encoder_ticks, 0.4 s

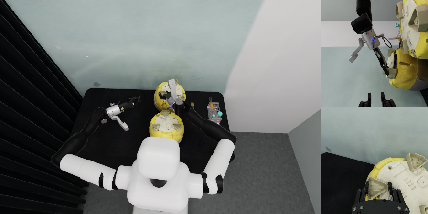R joints 70 27 -76 -87 94 23 -36, 635 1 254, 79 39 -47, 39 -91 -11, 46. L joints -54 73 67 -93 18 -36 13, 515 155 322, 51 -86 1, 1 0 -100, 24. Camera -179 -13 1346, 53 2 -85, 4 -100 0
2845,2360,1188,1056,3118,2310,1639,46,1438,2878,2812,991,2249,1641,2193,24

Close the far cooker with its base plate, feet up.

2830,2348,1177,1075,3103,2294,1648,0,1438,2878,2812,991,2249,1641,2193,24
